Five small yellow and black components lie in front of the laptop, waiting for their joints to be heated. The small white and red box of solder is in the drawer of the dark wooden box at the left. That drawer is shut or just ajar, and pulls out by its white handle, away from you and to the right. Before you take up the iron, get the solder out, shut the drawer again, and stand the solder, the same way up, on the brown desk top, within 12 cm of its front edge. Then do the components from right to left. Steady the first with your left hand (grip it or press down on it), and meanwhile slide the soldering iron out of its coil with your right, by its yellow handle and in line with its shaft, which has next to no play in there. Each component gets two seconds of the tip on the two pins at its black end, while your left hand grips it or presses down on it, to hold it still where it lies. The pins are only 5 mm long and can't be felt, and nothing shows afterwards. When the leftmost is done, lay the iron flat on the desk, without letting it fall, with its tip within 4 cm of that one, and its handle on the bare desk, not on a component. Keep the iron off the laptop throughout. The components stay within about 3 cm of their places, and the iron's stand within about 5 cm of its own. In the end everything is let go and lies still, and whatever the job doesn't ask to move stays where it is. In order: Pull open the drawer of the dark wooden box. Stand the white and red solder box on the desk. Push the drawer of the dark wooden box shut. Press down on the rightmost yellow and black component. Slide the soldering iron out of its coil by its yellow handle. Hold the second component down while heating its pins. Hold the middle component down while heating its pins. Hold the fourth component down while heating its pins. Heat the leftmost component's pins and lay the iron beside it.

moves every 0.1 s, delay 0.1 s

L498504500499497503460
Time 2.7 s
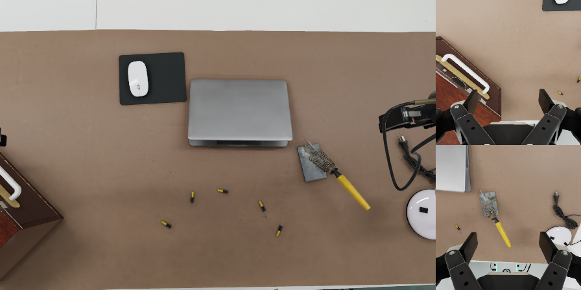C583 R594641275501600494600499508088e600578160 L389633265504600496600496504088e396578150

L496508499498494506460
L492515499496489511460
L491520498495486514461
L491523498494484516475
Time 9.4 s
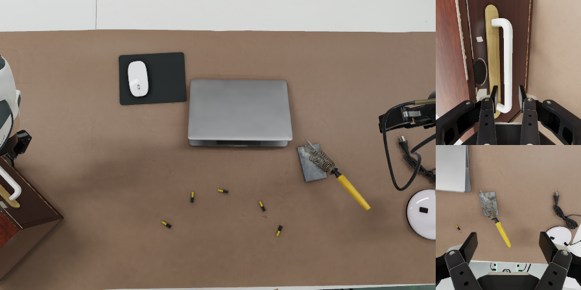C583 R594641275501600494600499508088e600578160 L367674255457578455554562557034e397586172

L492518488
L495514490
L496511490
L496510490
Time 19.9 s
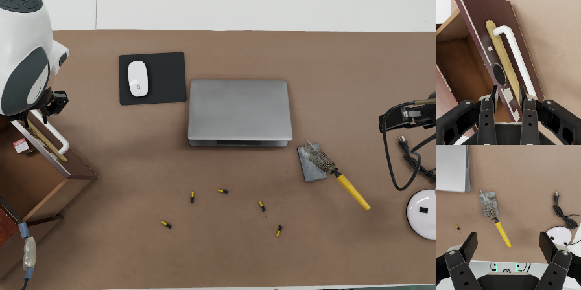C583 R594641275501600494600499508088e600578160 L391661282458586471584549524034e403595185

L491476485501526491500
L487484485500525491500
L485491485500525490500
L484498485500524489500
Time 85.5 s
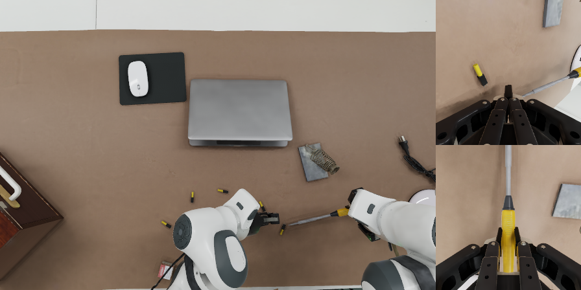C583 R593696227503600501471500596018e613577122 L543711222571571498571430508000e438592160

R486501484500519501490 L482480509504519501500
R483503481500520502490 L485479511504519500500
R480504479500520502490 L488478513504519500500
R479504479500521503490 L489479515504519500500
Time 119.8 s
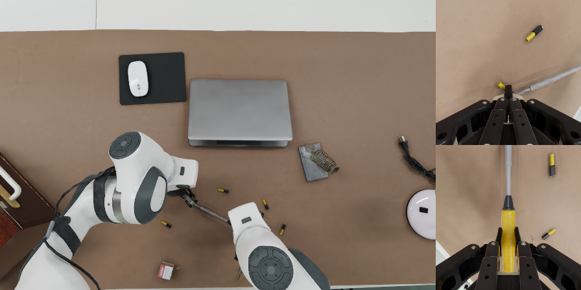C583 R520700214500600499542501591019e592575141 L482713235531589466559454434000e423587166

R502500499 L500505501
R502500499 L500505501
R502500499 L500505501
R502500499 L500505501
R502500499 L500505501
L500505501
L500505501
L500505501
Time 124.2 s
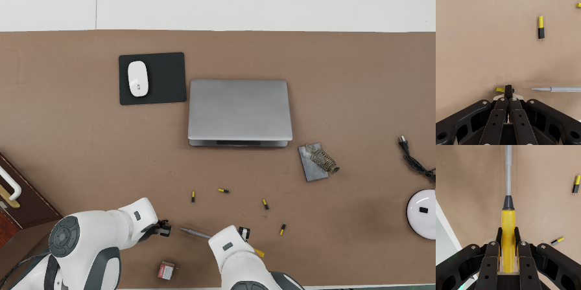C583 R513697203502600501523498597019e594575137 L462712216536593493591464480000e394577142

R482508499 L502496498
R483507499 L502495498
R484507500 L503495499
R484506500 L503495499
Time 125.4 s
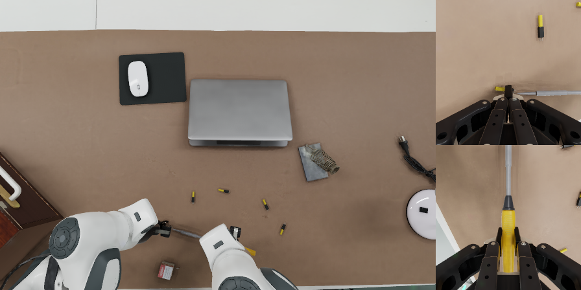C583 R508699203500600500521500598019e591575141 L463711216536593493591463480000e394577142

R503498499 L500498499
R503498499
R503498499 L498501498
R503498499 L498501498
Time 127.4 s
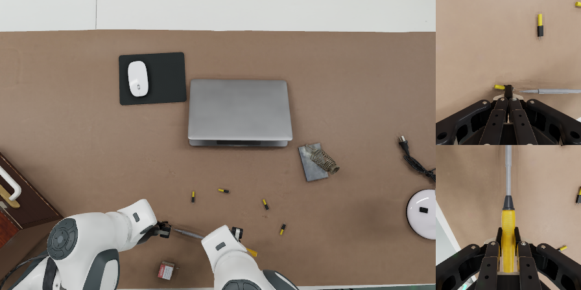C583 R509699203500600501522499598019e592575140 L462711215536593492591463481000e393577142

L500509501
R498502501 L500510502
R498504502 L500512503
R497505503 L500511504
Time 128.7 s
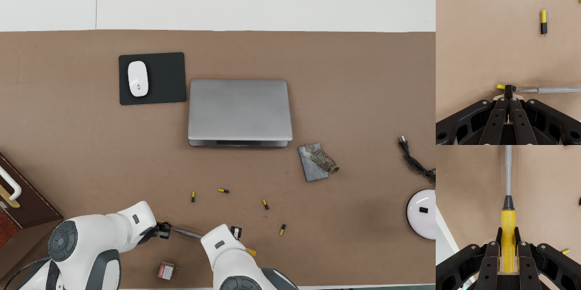C583 R508701203500600500522500598019e590575141 L462713215538592493590462481000e394577142

R499498504 L499505502
R501498503 L499505502
R502499502 L499505502
R503499501 L499505502
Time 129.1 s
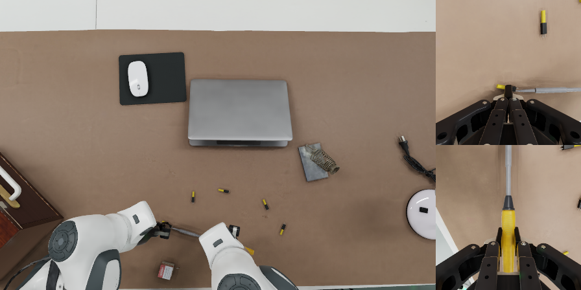C583 R507701204499600500522500597019e590575142 L462713215538592493590462481000e394577143

R503499501 L499505502
R503499501 L499505502
R503499501 L499505502
R503499500 L499505502
R502499500 L499505502
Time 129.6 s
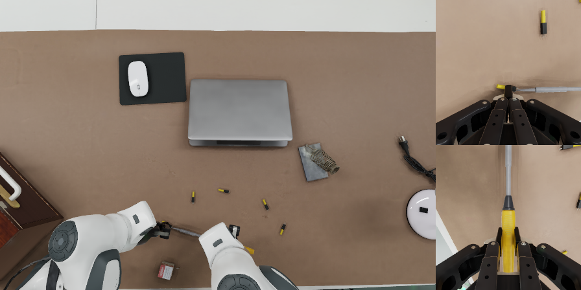C583 R507701204500600500522500598019e590575142 L462713215538592493590462481000e394577143

R502499499 L499505502
R502499499 L499505502
L499505502
L499505502
L499505502
L499505502
L499505502
L499505502
L499505502
L499505502
L499505502
L499505502
L499505502
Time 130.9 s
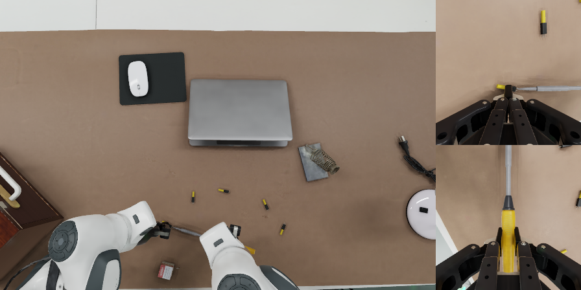C583 R508700204500600500522500598019e590575142 L462713215538592493590462481000e394577143

L499505502
L499505502
L499505502
R503496499 L499505502
R506492498 L499505502
R508493499500500503490 L499493502
R508496500501500506490 L499481502
R508504501501499509490 L493468502
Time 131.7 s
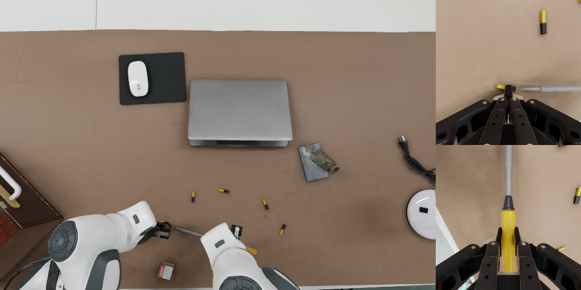C583 R510698205501600501523499597019e591575140 L462713215537593493590462480000e393577142

R507511501501499512490 L487454500
R505513501501499513490 L485449498
R504514501501499513490 L479443496
R502514501501499514490 L474442493
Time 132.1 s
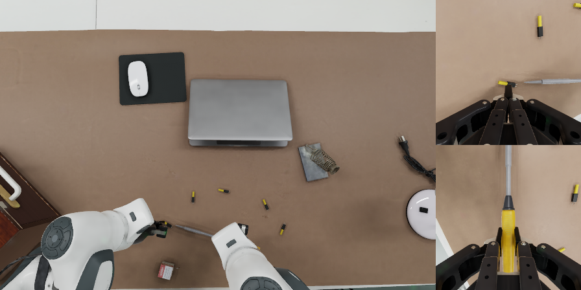C583 R511701206493600503523498597019e593575138 L460707216535593492591464480000e390577138

R501512501501499513490 L474447492
R500513501502499514490 L474452492
R499513501502499514490 L476458492
R498511500502499513490 L479466492
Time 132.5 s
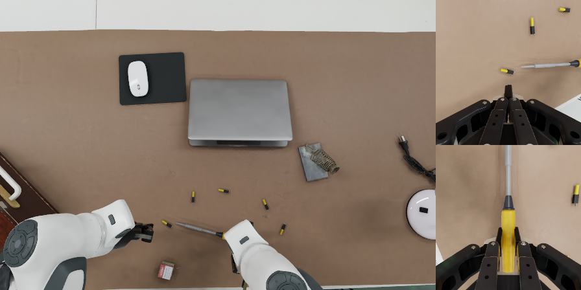C583 R512705207482598505523499597019e594575138 L454694216538592492590461480000e381578129

R499513501502499512490 L484475493
R498515502502500512490 L488482494
R497513502502500509490 L490487495500498503500
R498516502501500506490 L491489495500498503500
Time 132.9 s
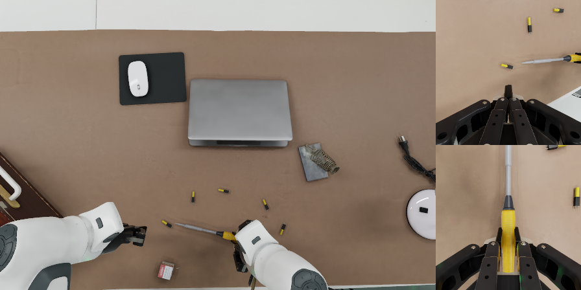C583 R513708208470595507522500598019e595575139 L452690215539592492590460480000e377579124

R497516502501500504490 L493489496
R497515503 L495491497
R497516503 L497494498
R498516503 L498498499
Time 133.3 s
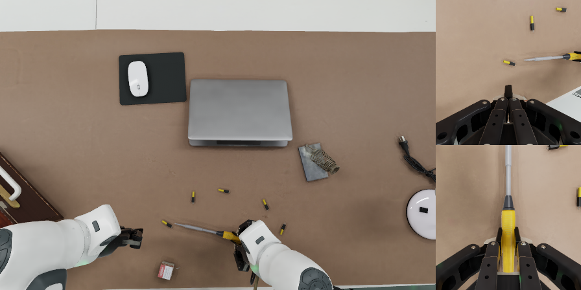C583 R513710207467594507522500598019e594575141 L450687214537593492591463481000e376580121

R497514503 L500502499
R497512503 L500504499
R497511504 L500505499
R497510504 L500504499
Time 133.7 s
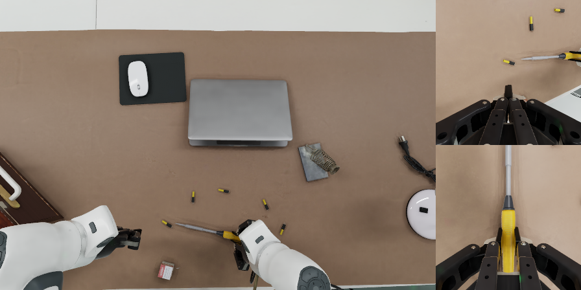C583 R513712207467594507522500598019e592575143 L450686214537593493591462481000e376580119

R497510504 L501503500
R497509504 L501502501
R497509504 L501501502
R497508504 L501501502
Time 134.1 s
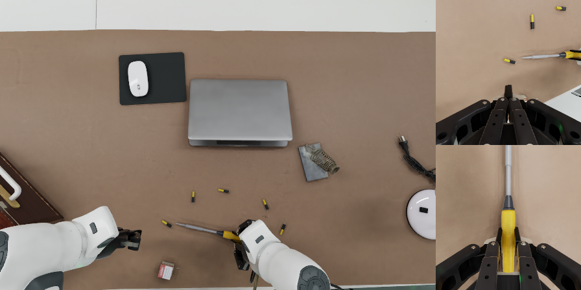C583 R513713207467594507522500598019e592575143 L449687213537593492591462481000e376580119

R497507504 L501501502
R496507504 L501501502
R496507504 L501501502
R497507504 L501501502
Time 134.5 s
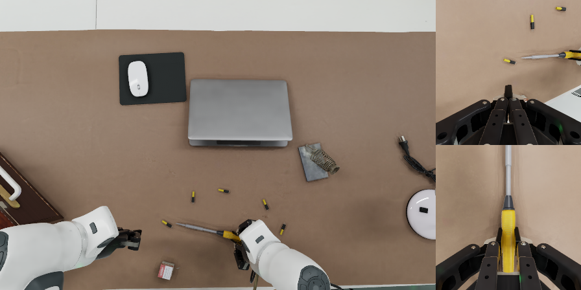C583 R513713207466594507522500598019e591575144 L449687214537593492591462481000e376580119

R497505504 L501501501
R497503503
R499502501
hold
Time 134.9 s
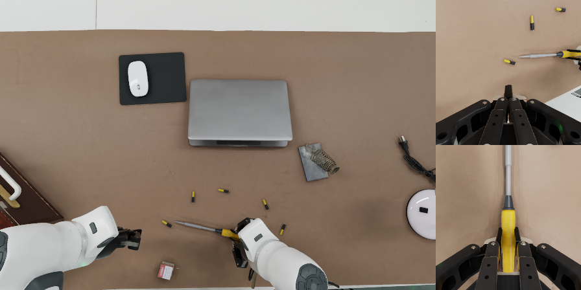C583 R512715208466594508522500598019e590576145 L449687214537593493591462481000e376580120

R502502499
R502502499
R502502499
R502502499
R502502499
R502502499
R502502499
R502502499
R502502499
R502501499
R502501499
R502501499
R502501499
R502501499
R502501499499500499532 L500499501500500500540
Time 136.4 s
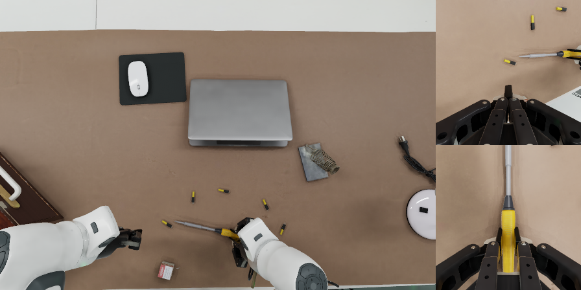C583 R512715208466594508522500598019e590576145 L450687214537593493591463481000e376580120

R502501499499500499532 L500499501500500500540
R502501499499500499532 L500499501500500500540
R501501499499500499523 L500499501500500500540
R500500498500499500510 L500499501500500500540
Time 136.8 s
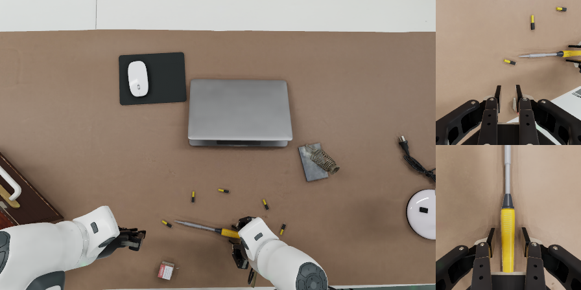C583 R512715209466594508523500597045e589576146 L450687214537593493591463481030e376580120

R499498499 L500499501500500500540
R499498499 L500500500500500500540
R499498499 L500500500500500500529
R499498499 L500500500500500500517
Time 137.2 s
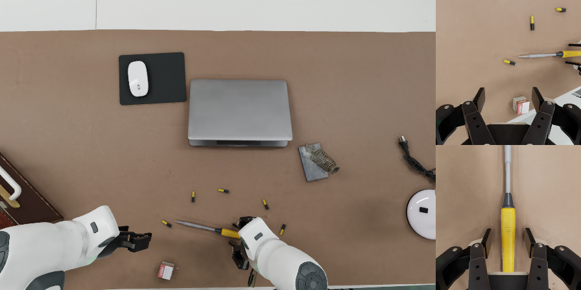C583 R512715208466594508523500597050e589576146 L450687214537593493591463481076e376580120

R499498499 L500500500500500500505
R499498499
R499498499
R499498499
R499498499
R499498499
R499498499
R499498499
R499497499
R498496500
R498493500
R498490500
R498477500
R498464500
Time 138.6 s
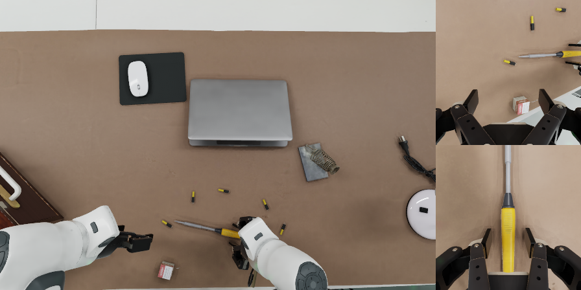C583 R512715208466594507522500598050e590576145 L450687214537593493591463481088e376580120

R498450501
R498442502
R499442502
R501448501502501501500
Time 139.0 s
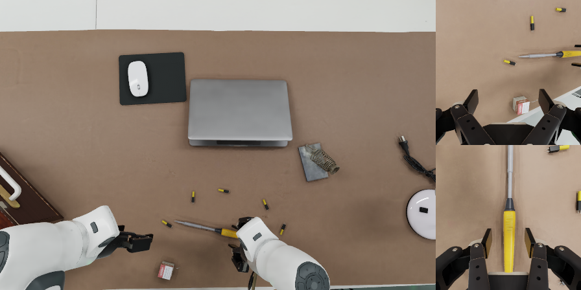C583 R511708208467594505521502598050e594575141 L450687214537593493591463481088e376580120

R502460501
R502467501
R501472502503502500500
R501474503503502500500
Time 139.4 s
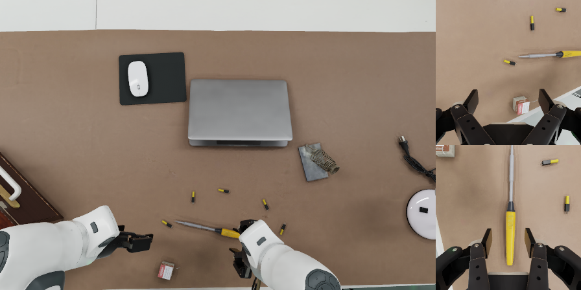C583 R511699208466594505520502598050e600574135 L450687214537593493591463481088e376580120

R501474503502502500500
R501473503
R501473503
R502473503503501500500
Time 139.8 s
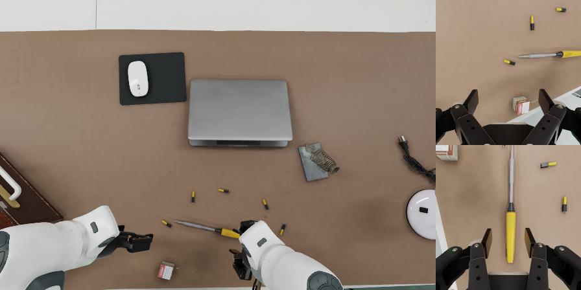C583 R511696208466594505521503598050e601574133 L450687214537593493591463481088e376580120

R502475503503501500500
R502478502503502500500
R502481502503502500500
R503483503503502500500
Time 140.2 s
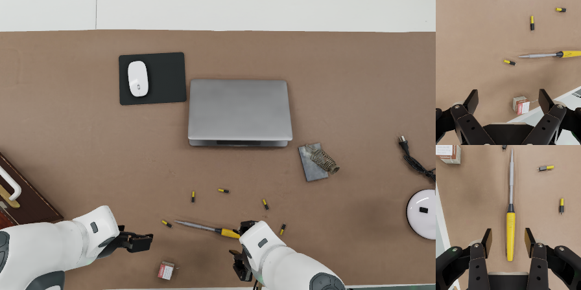C583 R511694208466594505520503598050e603575132 L450687214537593493591463481088e376580120

R503484503503502500500
R503484503503502500500
R502485501
R502489500
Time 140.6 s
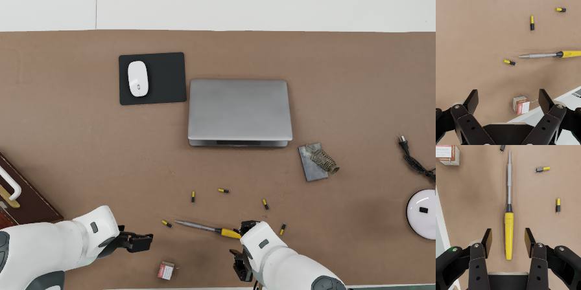C583 R511692209466594506522501598050e604575130 L450687214537593493591463481088e376580120

R502494499
hold
R502504500
R501505500
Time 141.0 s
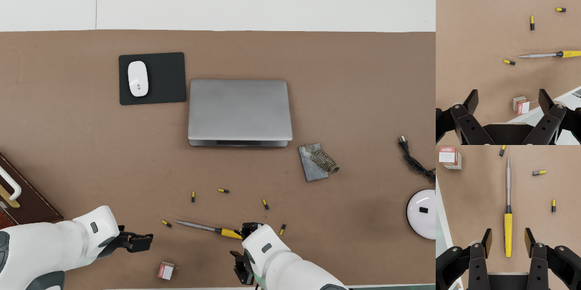C583 R511688208466594508522500597050e605575127 L450687214537593493591463481088e376580120

R500504500
R499503501
R498502502
R498501502
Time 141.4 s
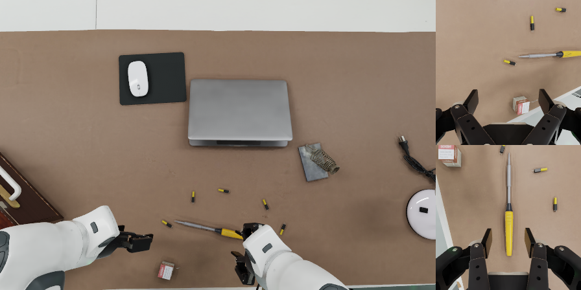C583 R512689208466594507522500597050e605575127 L450687214537593493591463481088e376580120

R498501502
R498501502
R498501502
R498501501
R498502501
R498502501
R499501500
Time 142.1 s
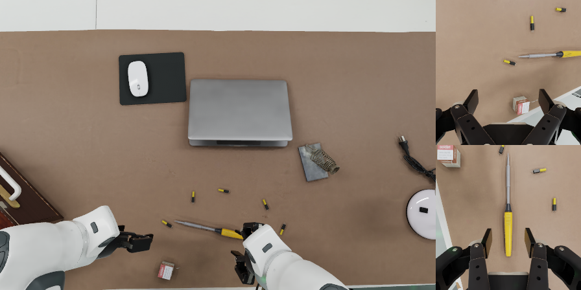C583 R512689208466594508523500597050e605575128 L450687214537593493591463481088e376580120

hold
hold
R498499500
R498499500
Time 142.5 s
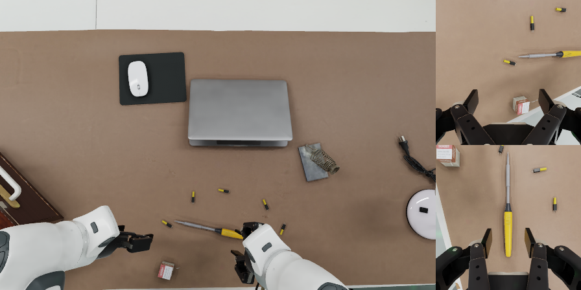C583 R512690209466594508523500597050e605575128 L450687214537593493591463481088e376580120

R498499500
hold
hold
hold
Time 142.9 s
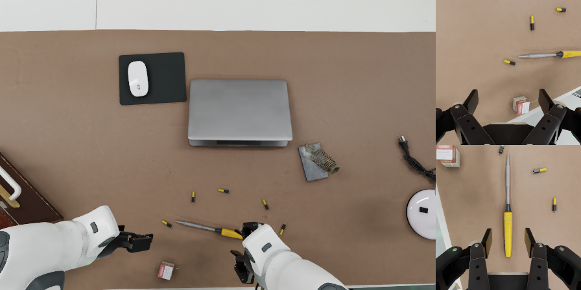C583 R512690209466594508522500597050e605575128 L450687214537593493591463481088e376580120

hold
hold
hold
hold
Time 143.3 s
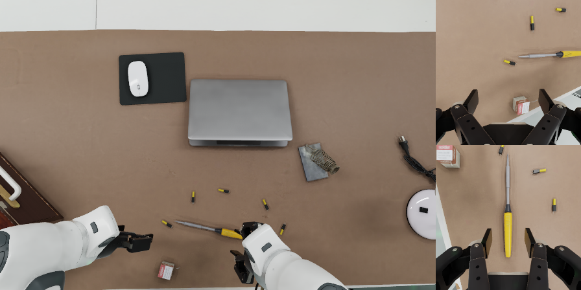C583 R512690209466594508522500597050e605575128 L450687214537593493591463481088e376580120

hold
hold
hold
hold
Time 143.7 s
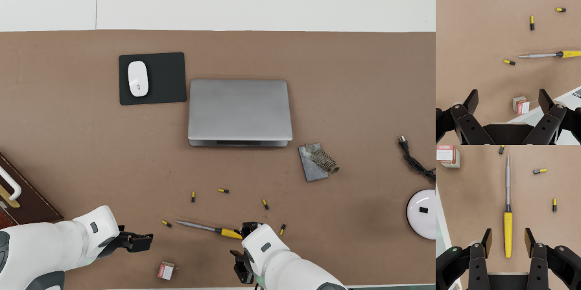C583 R512690209466594508522500597050e605575128 L450687214537593493591463481088e376580120

done
